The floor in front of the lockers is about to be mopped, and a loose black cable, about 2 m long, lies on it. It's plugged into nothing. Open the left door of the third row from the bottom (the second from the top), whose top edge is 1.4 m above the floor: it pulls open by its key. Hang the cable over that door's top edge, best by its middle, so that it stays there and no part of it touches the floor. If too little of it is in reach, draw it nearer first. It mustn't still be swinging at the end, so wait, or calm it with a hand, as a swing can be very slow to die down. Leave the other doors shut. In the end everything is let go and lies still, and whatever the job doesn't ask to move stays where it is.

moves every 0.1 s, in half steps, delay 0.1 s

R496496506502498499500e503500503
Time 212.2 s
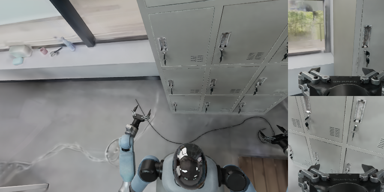C564 R626814313480559578596497526104e605786173 L435813363537526589592501462104e405823210

R485482526506494499500e514502512
R467462551513488501500e530506524
R449442574520482502500e544508538
R432422590527478502500e556506550
R414404600532476504500e563504562
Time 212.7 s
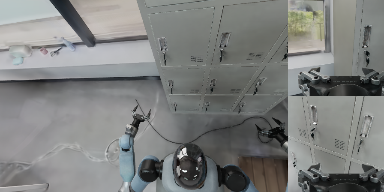C564 R617802327470547583593494537104e613786181 L435813363537526589592501462104e405823210

R393384602535472505500e571498576
R374366597535468507500e577490589
R357350589537466510500e578480602
R347342574538466512500e575466609
R337338556536466513500e569452616
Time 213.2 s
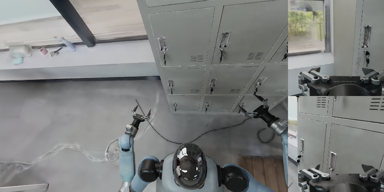C564 R584765351444514582581486557104e631781203 L435813363537526589592501462104e405823210

R330338540530466513500e561436622
R327342523526468515500e549418625
R329350507522470517500e536402620
R334368497513472516500e520388613
R338386493505478513500e503378605
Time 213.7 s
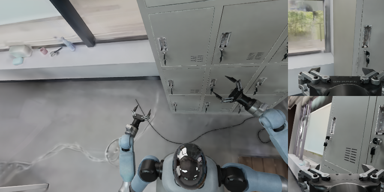C564 R541724357424487564565485574104e642759233 L435813363537526589592501462104e405823210

R348404491503484512500e486364589
R359426490499490509500e468358572
R373450498493496505500e453358559
R387468505490502502500e438360544
R403486513489510500500e427366529
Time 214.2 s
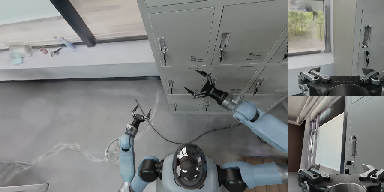C564 R506706358422482560562494578104e633725252 L435813363537526589592501462104e405823210

R423502518490516498500e419374513
R442512522490518498500e413386500
R462518529492522497500e410398493
R478522531493526494500e411412486
R493522529493526494500e415426480
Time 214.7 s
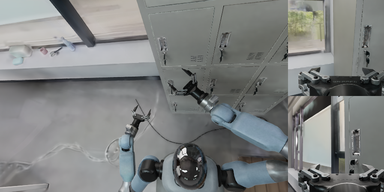C564 R493708366435489575576501565104e613697253 L435813363537526589592501462104e405823210

R502516525497524497500e421440477
R512514523498522496500e430452480
R514514518500520496500e444466480
R514506512501514497500e460476487
R507506506499508498500e476486490
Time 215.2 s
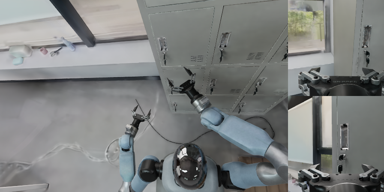C564 R496711371450492586587500550104e597685249 L435813363537526589592501462104e405823210

R503502503e490494496
hold
hold
hold
hold
R491500508505506502460
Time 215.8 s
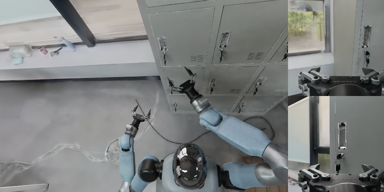C564 R496712372452492587587500549104e592683251 L435813363537526589592501462104e405823210

R484502518510514504460
R472508525514518503460e435484567
R469506530517522504460e423488579
R464508533514520507466
R461508532515520505479
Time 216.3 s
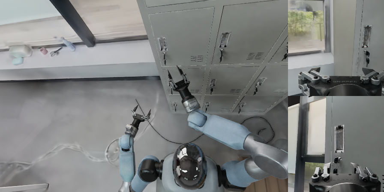C564 R491712378469478592595499532037e577681264 L435813363537526589592501462104e405823210

R465500536518522506492
R465502541516522506500e451540619
R476500545507514506500
R484494539502504504500
R494486533e514524542
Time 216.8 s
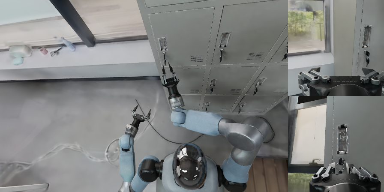C564 R485711388484467593599499517029e563685283 L435813363537526589592501462104e405823210

R493494525503502501500e521528545
R501496523
R497494519
R498492516e529526531
R499494513e536532539
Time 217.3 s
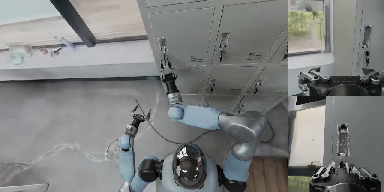C564 R483709392484465592599498517029e566690290 L435813363537526589592501462104e405823210

R504500516
R500498511
R500494511e526530530
R500494511e534538538
R507502510497502503471
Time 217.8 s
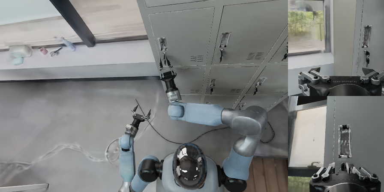C564 R483709395484466593599499516029e571695296 L435813363537526589592501462104e405823210

R502500504498500501471
R501498502500500500482
R496500502500498500491
R498500501500498500491
R496500502500498500491
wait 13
R499500472499494498491
R500500444499488498491
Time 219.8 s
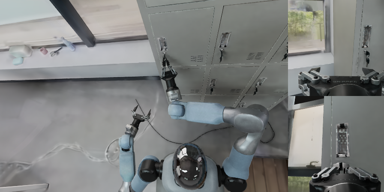C564 R484709394484466593599500517010e576698297 L435813363537526589592501462104e405823210

R505500426502484499491e561508485
R511500424502484499491e571516487
R511502434498486501492
R517500438500486500493
R522500434500482500493
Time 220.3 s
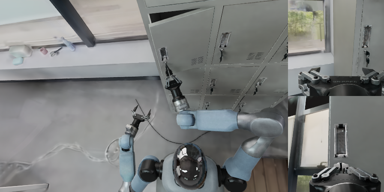C564 R487709377472466590595500530007e591700292 L435813363537526589592501462104e405823210

R521502441500484500494e576526474
R524500444500478500494e594546471
R526502443499470498495
R534500442500468500495
R536500446500470500495
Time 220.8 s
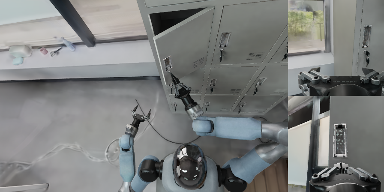C564 R494709362452467581586499551006e613710281 L435813363537526589592501462104e405823210

R523500466500482500495
R521500474500486500495
R521500474500482500495e554558458
R523500473501484502495e547558458
R519500479501488502495
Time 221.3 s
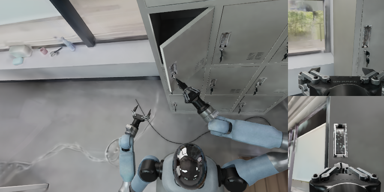C564 R500709355439467572577500564006e630724269 L435813363537526589592501462104e405823210

R510500487502492499495
R509500490500494500495
R509500490500492500495
R509500490500494500495
R508500492500494500495
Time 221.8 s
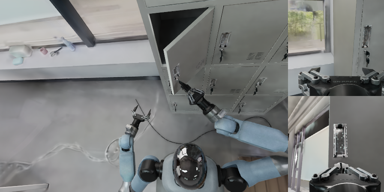C564 R503709352435466568572500569006e635731263 L435813363537526589592501462104e405823210

R508500492
R508500492502494499495
R508500492
R506500493500496500495
R503500497
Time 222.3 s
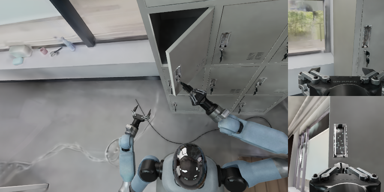C564 R505709350432466565569500572006e637734260 L435813363537526589592501462104e405823210

hold
hold
hold
R497500499500500500526
R499500498500500500526
R500500500500500500521
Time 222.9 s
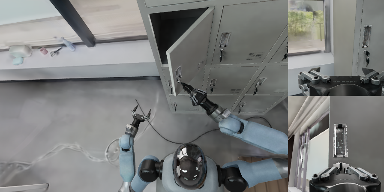C564 R505708350432466565569500572025e637735259 L435813363537526589592501462104e405823210

R500500500500500500506
hold
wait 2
R519508483
R536518467
R546526461
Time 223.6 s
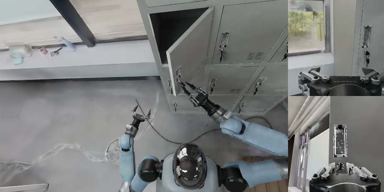C564 R508710347432466565569500572030e639740253 L435813363537526589592501462104e405823210

R550532459499498498500
R553532462499496498500
R556530468497496499500
R555532472497496499500
R558532473497496499500
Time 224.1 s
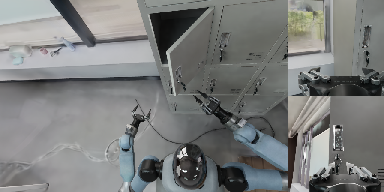C564 R522718337429468563566498575030e642762232 L435813363537526589592501462104e405823210

R559534475497496499500
R561532474497496499500
R562532478496496500500
R565530479497498499500
R565530479497498499500
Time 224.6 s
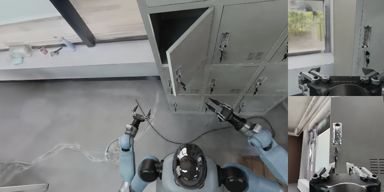C564 R536727329425471559562498578030e636783213 L435813363537526589592501462104e405823210

R564530477497498499500
R565532479497498499500
R565532479497496499500
R565532479
R563530480497498499500e466530467
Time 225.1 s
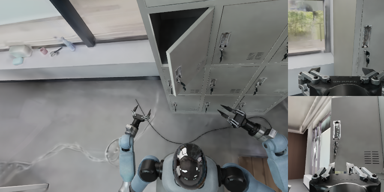C564 R551735322422474556559498581030e626793200 L435813363537526589592501462104e405823210

R555526481e473524477
R549518488498500501500
R537516489498498501500
R529514492
R525512494
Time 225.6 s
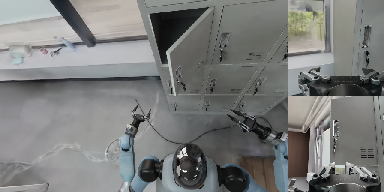C564 R560741318420475555556499583030e621797194 L435813363537526589592501462104e405823210

R522510495497500499500
R518508497
R514506496
R512506497
R512506497
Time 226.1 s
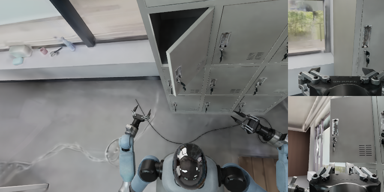C564 R564742316420476554556499583030e620798193 L435813363537526589592501462104e405823210

R512506497500498500500
R512504497
R511504500
R504504500
hold
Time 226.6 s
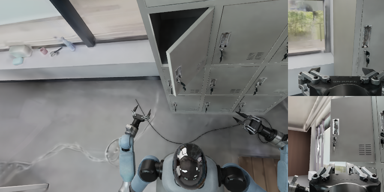C564 R566743315419476554555499583030e619798192 L435813363537526589592501462104e405824210

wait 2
L501504502e501502502
L505520507497502499500e501504506
L510540513495502498500e502510514
L515564520492504497500e502516521
L526584526490506496500e504520529
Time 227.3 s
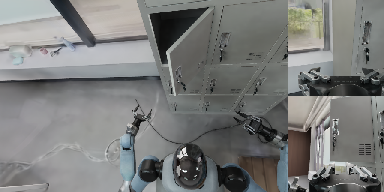C564 R566743315419476554555499583030e619798192 L437820365539528588592500460104e405825213

L540606527486508497500e504524535
L556622524484512498500e505526542
L572638521480516500500e504528546
L589654514479520502500e505528552
L606662503478524505500e506528556
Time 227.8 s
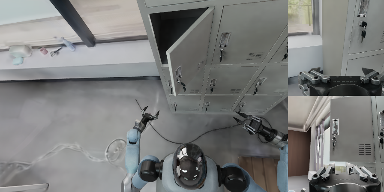C564 R566744315419476554556499583030e619798192 L452852371548541578586494450104e406831223

L618672487477528508500e508528560
L627676472477532512500e508526564
L630682453477536518500e508524566
L627678435481540521500e509520568
L615676418482544523500e509516568
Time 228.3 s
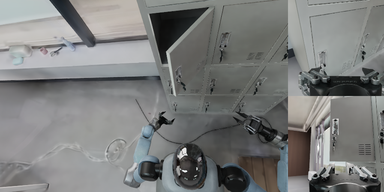C564 R566744315419476554556499583030e619798192 L484897362560561552568494427104e408837238

L595674405481546528500e508514570
L573666400485546530500e507510569
L547656395487548531500e508508566
L521646396490546533500e508504564
L494634405493544534500e506502560
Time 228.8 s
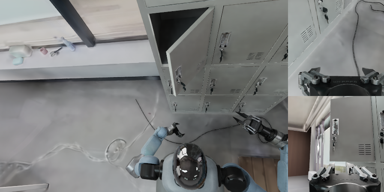C564 R566744315419476554556499583030e619798192 L500938336555582518533498406104e410840255

L473620416494544533500e506500556
L455604430496540532500e507498551
L446588445497534529500e506496545
L444570456498530525500e506496539
L448554470498524520500e504496531
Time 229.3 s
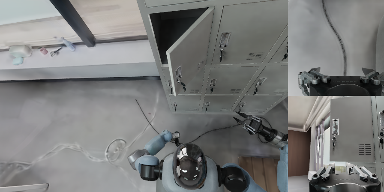C564 R566744315419476554556499583030e619798192 L489963319533594500500500400104e411839266

L459538480498516516500e503498523
L476522489499510509500e502498514
L492508497e501500506
hold
hold
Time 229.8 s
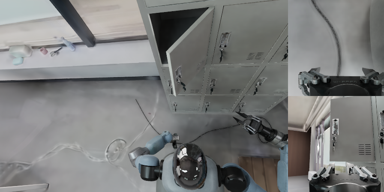C564 R566744315419476554556499583030e619798192 L484968316526596497491500400104e413839270

hold
hold
L506522499500498500460
L512544497500494500460
L513556495501492502460
L507556497499492503470
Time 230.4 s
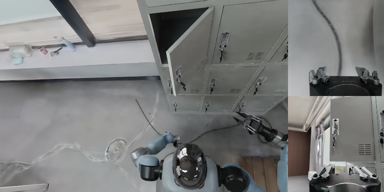C564 R566744315419476554556499583030e619798192 L487975316527596499494500400062e417841270

L507550495498494501482
L501536502500496500491
L500528500
L501524502501496502500
L503522501
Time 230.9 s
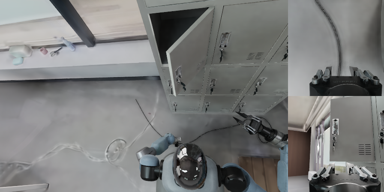C564 R566744315419476554556499583030e619798192 L489984315526596499497500400044e426844271

L503518501
L501514502
L501514502
L503514501
L503516501
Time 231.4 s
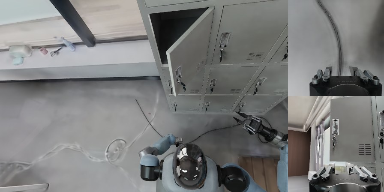C564 R566744315419476554556499583030e619798192 L490988315526596499498500400044e431845272

L501510502
L496504502
hold
hold
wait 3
L500500500500498500466
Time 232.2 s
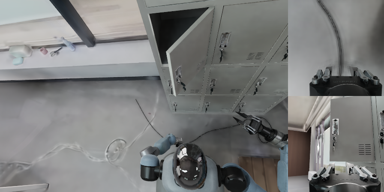C564 R566744315419476554556499583030e619798192 L490989315526597499498500400044e433846273

L500500500500498500466
L499500498500500500476
L499500498500500500493
hold
hold
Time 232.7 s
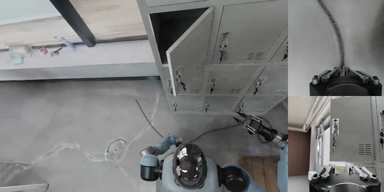C564 R566744315419476554556499583030e619798192 L490989316526597500498500400010e433846273

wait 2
L502502499
L502506499
L500504500
hold
L501500502500500500491
L501500502500500500491
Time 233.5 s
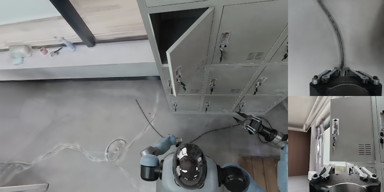C564 R566744315419476554556499583030e619798192 L490990315526597499499500400006e433846273

L501500502500500500495
L501500502500500500495
L501500502500500500495
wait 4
L483476501
L466454501
L445458499499500503495
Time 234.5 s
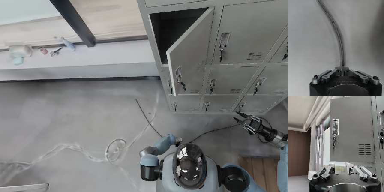C564 R566744315419476554556499583030e619798192 L485986316525597500499500400006e428845272

L441472495500500504495
L439478494501500506495
L431488492499500507495
L432496494499500507495
L429500496499500509495
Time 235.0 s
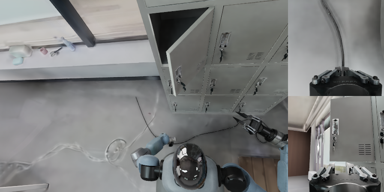C564 R566744315419476554556499583030e619798192 L469981316520598500499500400006e415840269

L456500493499500507495
L454500494499500507495
L443500494501500506495
L421500494499500509495
L451502493499500507495
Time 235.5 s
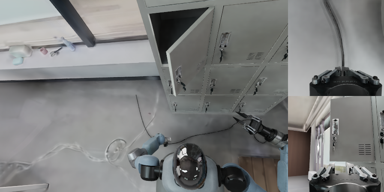C564 R566744315419476554556499583030e619798192 L453981315513599499500499400006e409838268

L456500495501500506495
L441500495499500507495
L421500494499500509495
L450502495499500507495
L450502495499500507495
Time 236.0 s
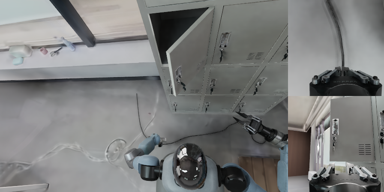C564 R566744315419476554556499583030e619798192 L440981315507600499500499400006e405835268

L439500494499500509495
L417500494500498511495
L447502494499498507495
L449502493499500507495
L437500494499500509495
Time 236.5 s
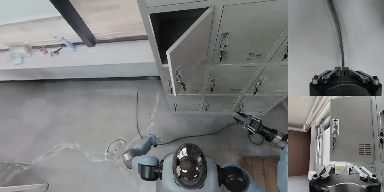C564 R566744315419476554556499583030e619798192 L428981315501600499500499400006e401833268

L418500496500500511495
L446502497501500506495
L450502495499500507495
L437500494499500509495
L418500496500498511495
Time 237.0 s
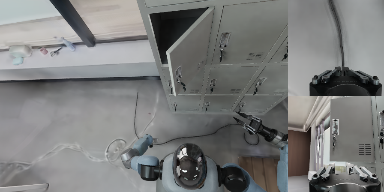C564 R566744315419476554556499583030e619798192 L413982315495600499500499400006e399831268

L445500497499498507495
L450502495499500507495
L438504498501500506495
L427506496499500509495
L431510497499500507495
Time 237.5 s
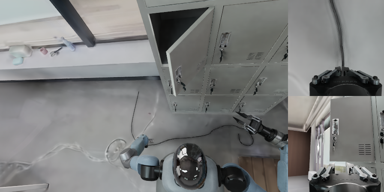C564 R566744315419476554556499583030e619798192 L398982314488599499501499400006e398830269

L448514500
L456514495
L464510496
L471508497
L478508499
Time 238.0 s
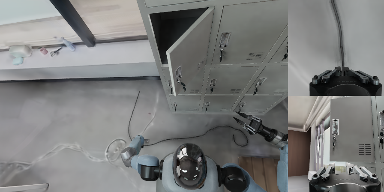C564 R566744315419476554556499583030e619798192 L389985314488599499500499400006e400831271

L475506498
L474506496
L476506495
L479506496
L479506496
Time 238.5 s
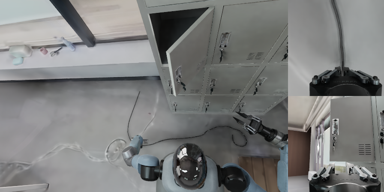C564 R566744315419476554556499583030e619798192 L386987314489599499500499400006e402832272

L481502495
L487500495
L494500496
L494500496
L494500496
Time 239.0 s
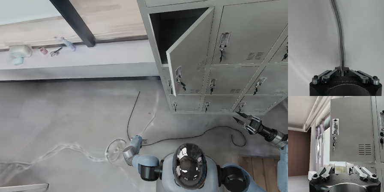C564 R566744315419476554556499583030e619798192 L384988314488599499501499400006e403833273

L494500496
L494500496
L495500498
L497500497
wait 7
L501500502501500502526
